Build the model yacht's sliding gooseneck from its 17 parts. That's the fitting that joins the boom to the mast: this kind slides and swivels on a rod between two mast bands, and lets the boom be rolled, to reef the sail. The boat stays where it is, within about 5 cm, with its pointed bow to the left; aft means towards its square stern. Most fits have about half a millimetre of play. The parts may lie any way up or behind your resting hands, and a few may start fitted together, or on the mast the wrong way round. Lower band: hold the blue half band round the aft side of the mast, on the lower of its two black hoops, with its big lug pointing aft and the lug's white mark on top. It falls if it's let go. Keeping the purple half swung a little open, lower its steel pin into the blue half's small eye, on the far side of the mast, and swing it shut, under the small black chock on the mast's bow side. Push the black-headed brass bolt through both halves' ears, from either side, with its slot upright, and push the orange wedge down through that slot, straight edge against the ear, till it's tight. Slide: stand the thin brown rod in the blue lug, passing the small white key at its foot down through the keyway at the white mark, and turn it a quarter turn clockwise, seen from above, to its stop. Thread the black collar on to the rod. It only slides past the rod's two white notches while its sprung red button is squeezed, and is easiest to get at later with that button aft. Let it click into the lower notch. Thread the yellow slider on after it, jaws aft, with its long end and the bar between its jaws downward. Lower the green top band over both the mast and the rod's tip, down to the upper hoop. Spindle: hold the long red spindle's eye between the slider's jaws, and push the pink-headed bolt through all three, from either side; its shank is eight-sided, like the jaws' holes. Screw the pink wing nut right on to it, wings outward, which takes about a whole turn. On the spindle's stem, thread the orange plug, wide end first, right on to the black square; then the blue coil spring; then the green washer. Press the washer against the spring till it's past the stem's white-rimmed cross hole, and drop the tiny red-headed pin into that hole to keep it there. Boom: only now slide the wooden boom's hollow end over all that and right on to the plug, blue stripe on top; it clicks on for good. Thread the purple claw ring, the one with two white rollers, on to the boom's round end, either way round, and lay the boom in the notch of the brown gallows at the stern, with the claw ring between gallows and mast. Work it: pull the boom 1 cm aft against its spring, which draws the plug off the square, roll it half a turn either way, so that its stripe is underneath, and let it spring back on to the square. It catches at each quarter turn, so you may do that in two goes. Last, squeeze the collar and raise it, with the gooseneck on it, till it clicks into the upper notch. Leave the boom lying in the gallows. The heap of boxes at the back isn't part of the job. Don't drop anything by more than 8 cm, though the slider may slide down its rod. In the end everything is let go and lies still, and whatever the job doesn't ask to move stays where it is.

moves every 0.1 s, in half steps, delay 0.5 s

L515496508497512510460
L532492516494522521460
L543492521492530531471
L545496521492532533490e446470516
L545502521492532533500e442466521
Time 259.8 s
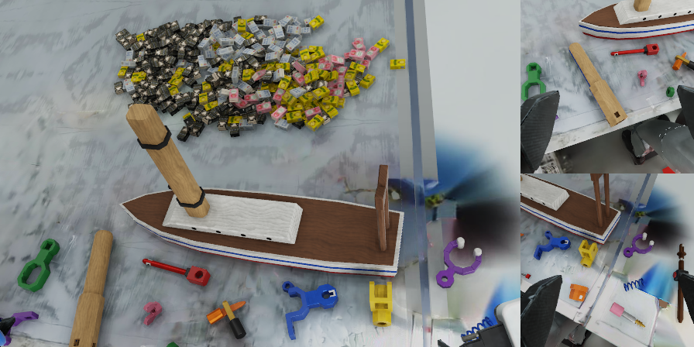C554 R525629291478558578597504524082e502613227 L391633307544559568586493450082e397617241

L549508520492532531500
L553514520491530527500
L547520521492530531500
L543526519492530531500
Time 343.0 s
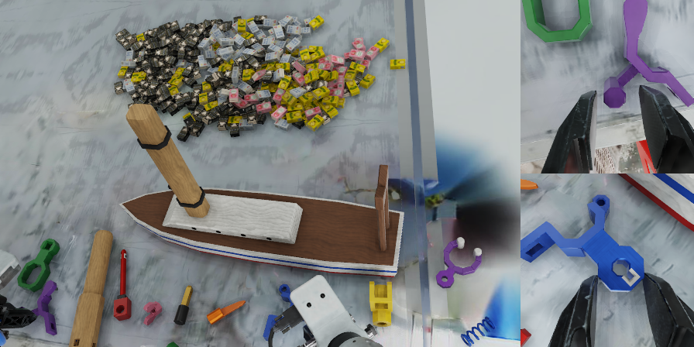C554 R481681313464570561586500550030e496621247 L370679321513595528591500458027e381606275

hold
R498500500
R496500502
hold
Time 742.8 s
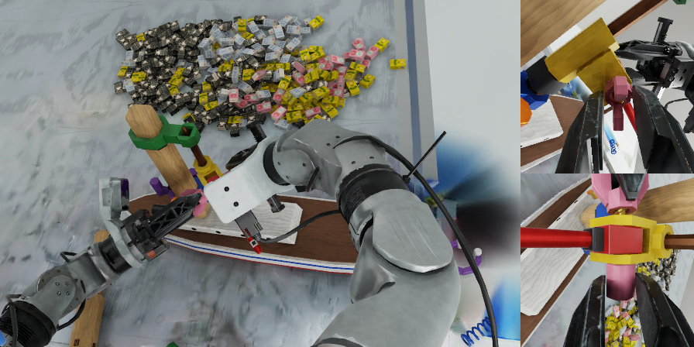C554 R461640348434565537464429560019e507595291 L453638341588489547518418446018e402620279

L500500500486496522490
L500500500488496518490
L500500500493498507490
hold
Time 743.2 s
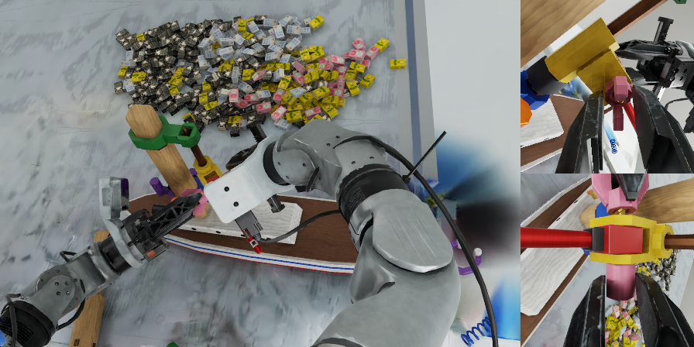C554 R461640348434565537464429560019e507595291 L453638341588489547519418446018e401620279

hold
hold
L502500498519500510490
L502500498541500521490
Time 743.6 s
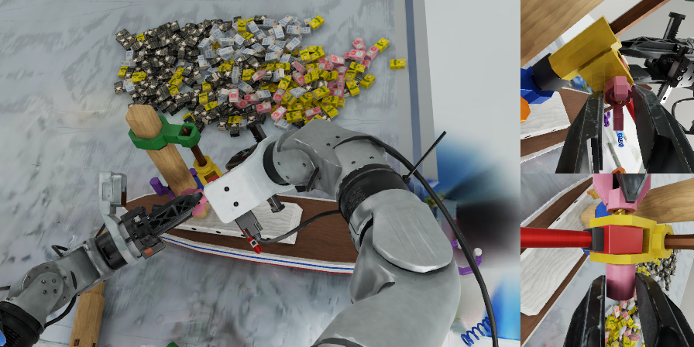C554 R461640348434565537464429560019e507595291 L453638341588500548528418450018e399619278

L502500500558500533490
L504500500563500535490
L504500498563500535490
L504500498563500535490
L504500498563500535490
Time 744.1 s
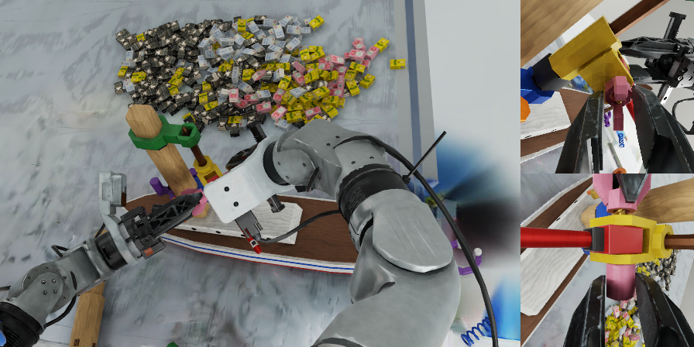C554 R461640348434565537464429560019e507595291 L453638341587500549530420447018e399619277

L504502498565502535490
L504502498565502535490
L504502498563502537490
L504500498563502535490
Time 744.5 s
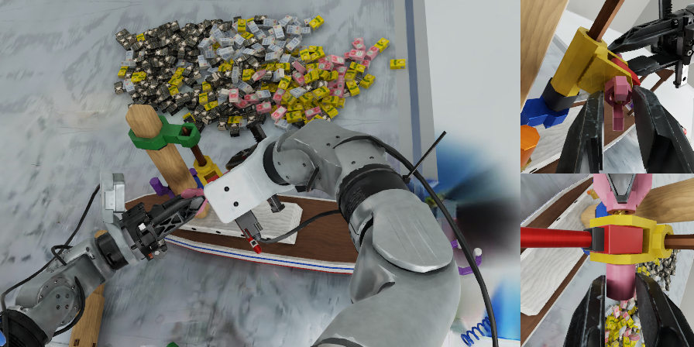C554 R461640348434565537464429560019e507595291 L453638341587501549543450424018e399620277

L504500500563502535490
L504500498563502535490
L504502498561502535490
L504502498561502535490
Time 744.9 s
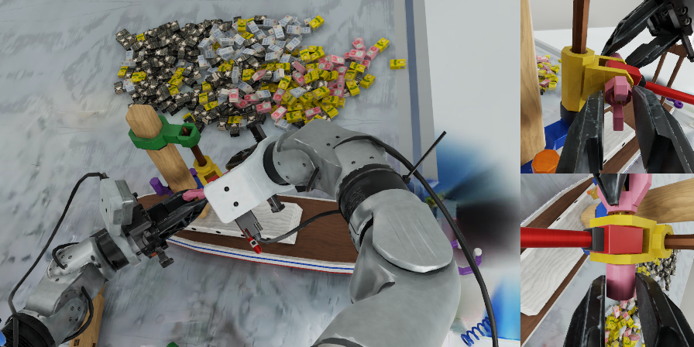C554 R461640348434565537464429560019e507595291 L453638341587500549549490413018e401620277

L504502496561502535490
L504502496561502535490
L504502496561502535490
L504502496561502535490
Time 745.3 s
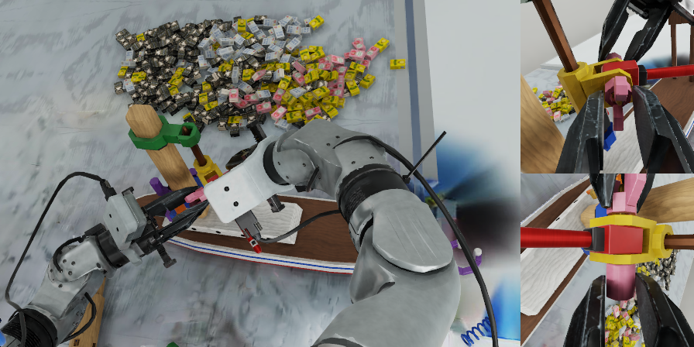C554 R461640348434565538464429560019e507595291 L453638342587501549546532417018e402620280

L504502498561502535490
L504502498561502535490
L504502498561502535490
L504500498561502535490
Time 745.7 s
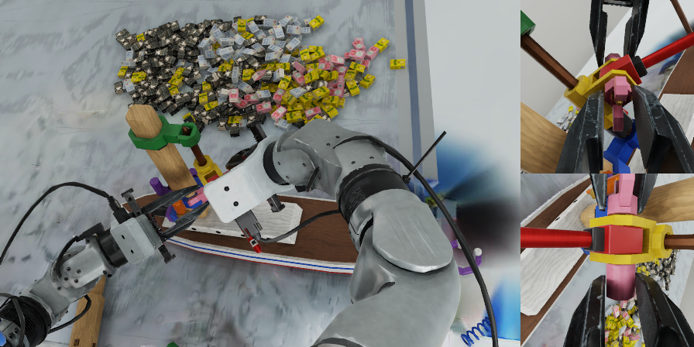C554 R461640348434565538464429560019e507595291 L454638342587501550536568436018e402618284

L504500498561502535490
L504500498561500535490
L502500500561500535490
L502500500561500535490
